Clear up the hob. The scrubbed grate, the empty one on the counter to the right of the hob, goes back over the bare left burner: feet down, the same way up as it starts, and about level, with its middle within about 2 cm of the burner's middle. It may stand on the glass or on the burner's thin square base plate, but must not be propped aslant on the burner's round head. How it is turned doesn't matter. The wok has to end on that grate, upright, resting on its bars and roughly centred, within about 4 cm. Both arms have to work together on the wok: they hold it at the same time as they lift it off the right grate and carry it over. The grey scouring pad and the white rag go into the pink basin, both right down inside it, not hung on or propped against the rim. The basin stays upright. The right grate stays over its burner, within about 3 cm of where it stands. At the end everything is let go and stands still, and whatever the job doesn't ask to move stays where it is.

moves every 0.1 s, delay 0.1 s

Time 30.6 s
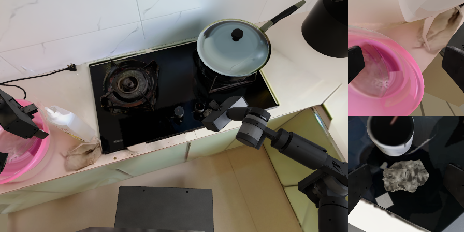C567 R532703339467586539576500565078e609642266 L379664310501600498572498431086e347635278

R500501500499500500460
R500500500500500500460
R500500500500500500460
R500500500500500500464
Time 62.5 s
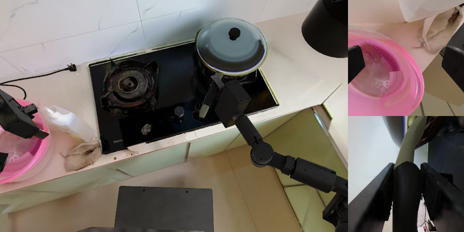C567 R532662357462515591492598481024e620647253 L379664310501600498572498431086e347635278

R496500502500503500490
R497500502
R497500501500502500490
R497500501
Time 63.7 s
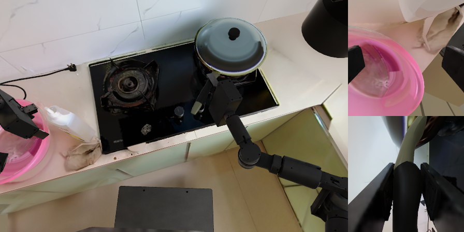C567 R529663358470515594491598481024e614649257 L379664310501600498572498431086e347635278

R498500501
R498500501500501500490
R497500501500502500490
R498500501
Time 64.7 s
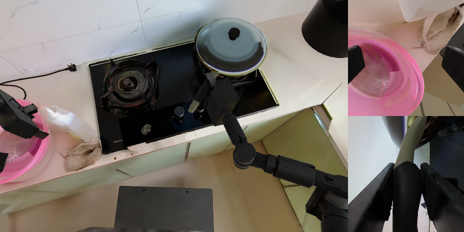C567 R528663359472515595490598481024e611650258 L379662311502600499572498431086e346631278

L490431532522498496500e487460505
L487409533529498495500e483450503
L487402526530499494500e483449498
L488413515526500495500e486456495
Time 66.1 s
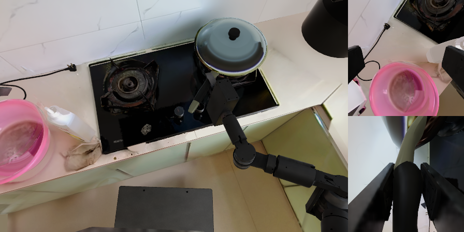C567 R528663359472515595490598481024e611650258 L382621330514590542579515440086e346612282

L581574523483492495500e549530524
L592585514483491498500e559534521
L599591502485491500500e566535515
L599588489489492502500e568534507
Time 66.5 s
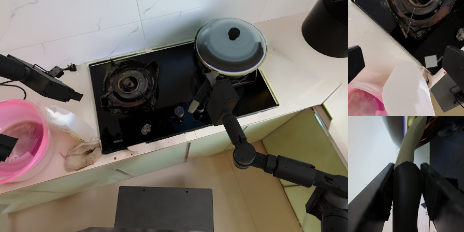C567 R528663359472515595490598481024e611650258 L421656335514597520587498451086e369624289

L595580479493494504500e568530500
L587566474497496503500e563524494
L575550473500498502500e553518490
L556533476e540512490
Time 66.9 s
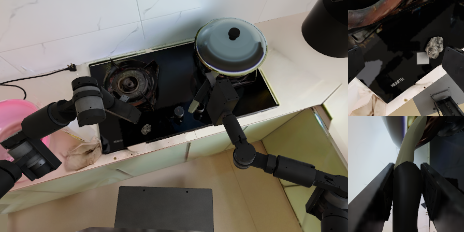C567 R528663359472515595490598481024e611650258 L461687323508599515591499458086e394635288

L532517485501500500500e522507493
L512506494e508503497
L502501499
hold
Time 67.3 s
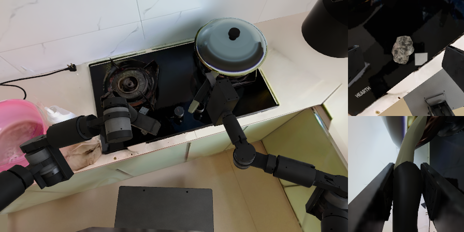C567 R528663359472515595490598481024e611650258 L467690320508598516591499458086e401637286

hold
hold
L500506501500500500473
L499512502500500500473
L499514502500500500491
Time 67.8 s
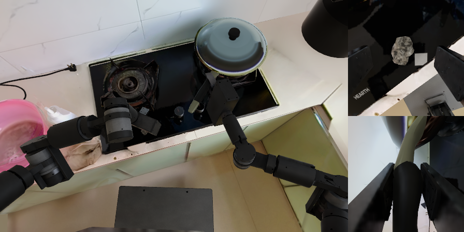C567 R528663359472515595490598481024e611650258 L467693320508598516591499459062e402639285

L499514502e505516490
L499514502e507518489
L500514501
L500512501
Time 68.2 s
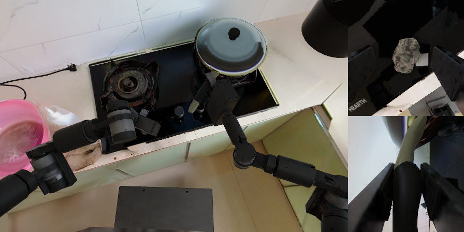C567 R528663359472515595490598481024e611650258 L466699322508598516591500459060e402644282

L499511502
L499509502
L500507501e505510493
L501507501e506510492
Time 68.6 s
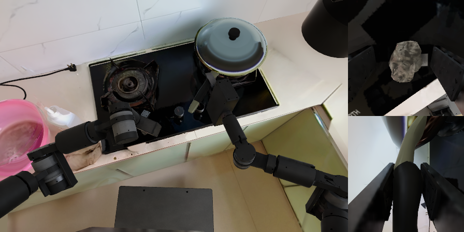C567 R528663359472515595490598481024e611650258 L466703323508598516591500459060e402646281

L501505500500500500460
L500501499500500500460
L500500500500500500464
L500500500500500500475
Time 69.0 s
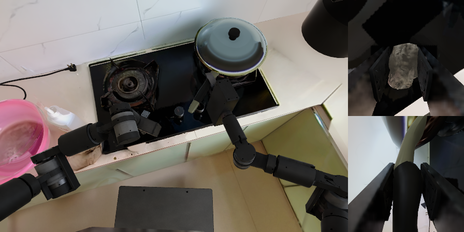C567 R528663359472515595490598481024e611650258 L466704323508598517591500459025e403647280

L500500500500500500476
L500500500500500500476
L500500500500500500476
L500494500
L500488500
L500486500
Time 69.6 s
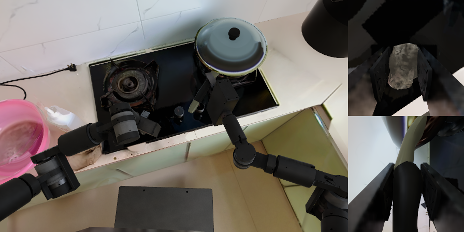C567 R528663359472515595490598481024e611650258 L466702323507598516591500459025e403647280

L500486500
L500486500
L500488500
L500494500
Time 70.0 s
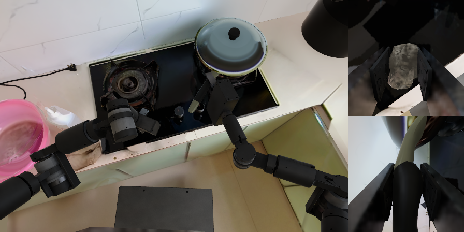C567 R528663359472515595490598481024e611650258 L466697322507598516591500459025e404645281

hold
hold
hold
L495495505501501501490e497498502
L479483516504504502490e487494507
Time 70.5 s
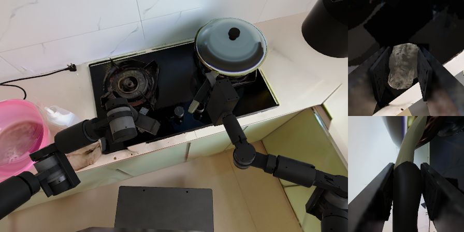C567 R528663359472515595490598481024e611650258 L465695323507598517591500458025e402643282

L459465529508508504490e473489512
L440448538511510506490e462481516
L427432541514512508490e454474516
L418419537516513510490e449468514
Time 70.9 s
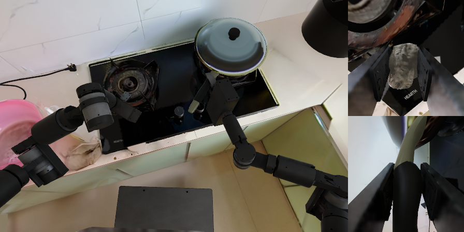C567 R528663359472515595490598481024e611650258 L442674338503595532582516445025e389636287

L413411528518512512490e447464509
L414410516518512514490e448463504
L421414505517510515490e453463499
L433427496514507514490e461467496
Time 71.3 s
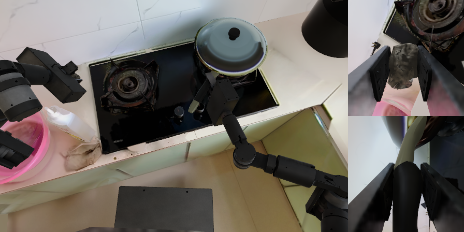C567 R528663359472515595490598481024e611650258 L406635347494583556565546439025e369622291

L450444493511505511490e471475494
L471468494506502506490e483486496
L489488497502501502490e494495498
L498498500
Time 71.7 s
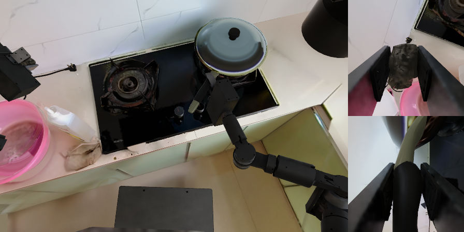C567 R528663359472515595490598481024e611650258 L392620345488575565556559442025e359614289

hold
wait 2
L494511498497501502490e495503498
L477540493487503507490e483511491
L457574483474506511490e468519482
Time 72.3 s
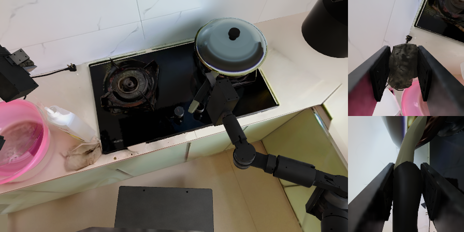C567 R528663359472515595490598481024e611650258 L387627344486579559551557436025e353617286

L441598465464508512490e457523471
L431606443459509510490e451521463
L427600424456509506490e451515456
L432584413458507501490e456507456
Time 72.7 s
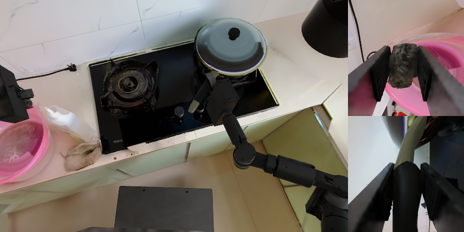C567 R528663359472515595490598481024e611650258 L358670323476597508532515406025e336624274

L443561414464504498490e464500460
L458538430473501497490e475496469
L476520457485500498490e486496482
L491507484495500499490e494498493
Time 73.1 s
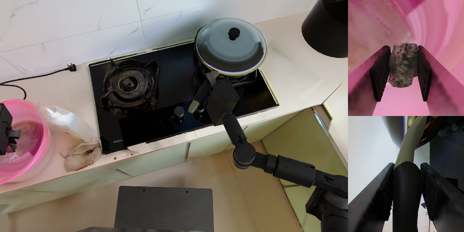C567 R528663359472515595490598481024e611650258 L339690294477592469528476407025e324624262

L498501497
hold
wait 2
L500504500
L500507500
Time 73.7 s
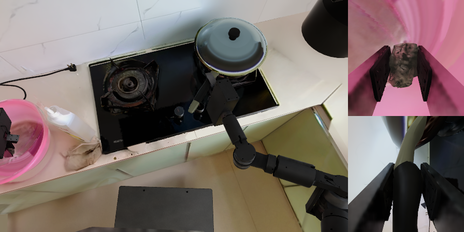C567 R528663359472515595490598481024e611650258 L339690294478592469528475407025e323624260

L500507500
L500506500
L500503500500500500529
L500501500500500500529
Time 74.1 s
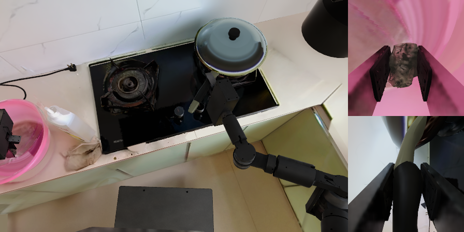C567 R528663359472515595490598481024e611650258 L339692294478592469528475407037e323625260

L500500500500500500517
hold
hold
hold
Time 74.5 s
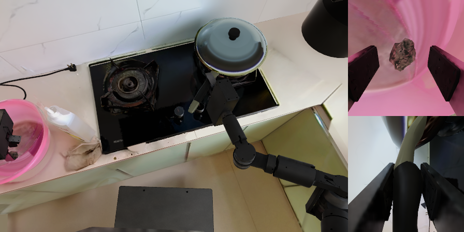C567 R528663359472515595490598481024e611650258 L339692294478592469528475407053e323625260

L500494500500500500533
L500488500500500500533
L500486500500500500510
L500486500
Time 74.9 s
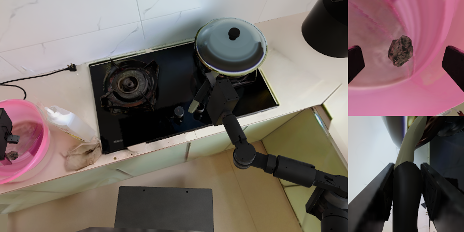C567 R528663359472515595490598481024e611650258 L339689293478592468527475407087e323624260

L500492500
hold
hold
hold
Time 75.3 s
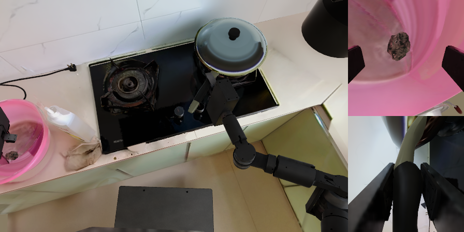C567 R528663359472515595490598481024e611650258 L339687293478592468528475407087e323622262

L509496499498505498500e502499504
L531483494494518492500e507495513
L549467485489533488500e513488522
L550455478486543488500e517481528
L537451475486545491500e519477528
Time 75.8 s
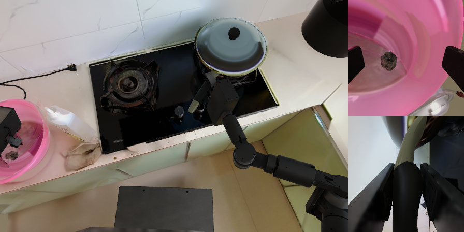C567 R528663359472515595490598481024e611650258 L355674286475590464481459411086e327618268

L521456477488539496500e517477522
L509472486492525499500e512484514
L503489495497510500500e505493506
L500498499
